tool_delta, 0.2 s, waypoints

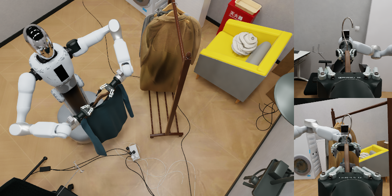R -356 1438 698, 63 11 77, 76 12 -64, 12. L -328 1426 726, -64 11 -76, -77 -11 63, 70. Camera 2575, 1 89 46, 100 -1 0

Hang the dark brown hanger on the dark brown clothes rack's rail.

R502502498499500500488 L500500501500500500499
